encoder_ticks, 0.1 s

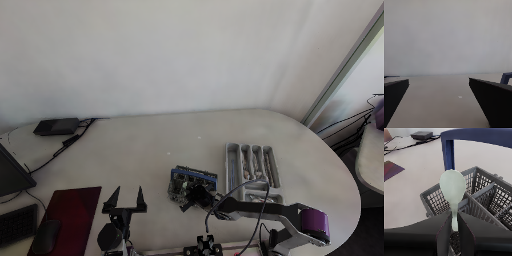R joints 63 90 45 6 17 20, 242 50 138, 60 52 -61, 59 -80 -9, 8. L joints 4 0 2 -1 8 0, 236 284 224, 100 -6 3, -6 -100 -2, 87. Camera -56 38 906, 66 -4 -75, -8 -100 -2
2766,3072,2561,2121,2236,2279,8,2095,2053,2071,2040,2141,2048,87

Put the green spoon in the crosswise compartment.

2814,3007,2617,2015,2318,2290,0,2095,2053,2071,2040,2141,2048,87
